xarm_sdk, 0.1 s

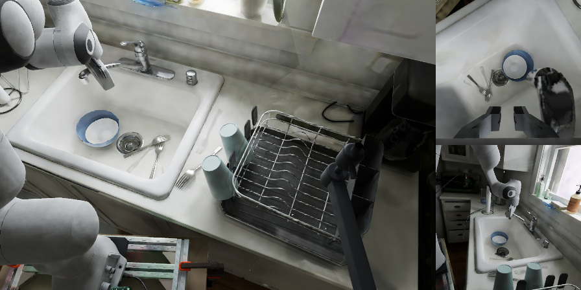R 552 72 137, -1 -1 -100, 76 65 -1, 17. Camera -113 -349 848, 51 2 -86, 4 -100 0
arm.set_servo_cartesian([551.7, 71.7, 137.5, -179.5, 0.0, 130.4])
arm.set_gripper_position(180)

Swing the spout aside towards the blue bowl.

arm.set_servo_cartesian([528.3, 32.7, 138.9, -179.7, -0.3, 129.0])
arm.set_gripper_position(198)
